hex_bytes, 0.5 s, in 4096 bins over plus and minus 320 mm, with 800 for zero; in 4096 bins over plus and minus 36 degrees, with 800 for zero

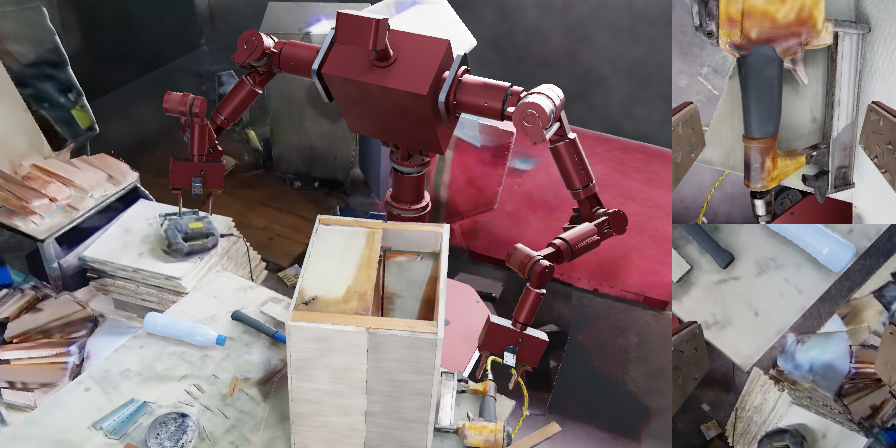R -381 1141 1734, -10 97 -23, -97 -15 -17, 74. L 379 1325 1289, -31 92 -25, -95 -27 19, 74. Camera 1450, 0 56 83, 100 0 0

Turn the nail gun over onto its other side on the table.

8008008008008008000027CE79083B7B08777F7000
